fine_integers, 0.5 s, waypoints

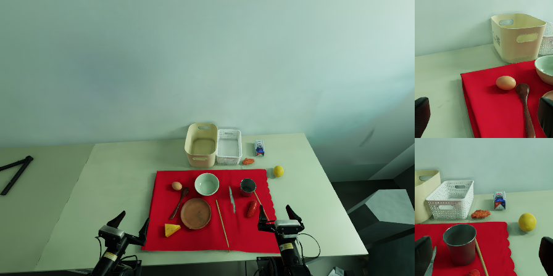R 180 -302 196, 99 -1 -16, -2 -100 -7, 100. L 172 247 188, 94 -26 -23, -28 -96 -6, 100. Camera -76 -53 920, 67 0 -75, -3 -100 -3
18011,-30200,19604,-23620,967,-20077,9980,17208,24730,18838,23299,-3957,18669,9980

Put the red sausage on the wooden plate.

20010,-30270,20604,-25491,1081,-17662,5533,17208,24730,18838,23299,-3957,18669,9980
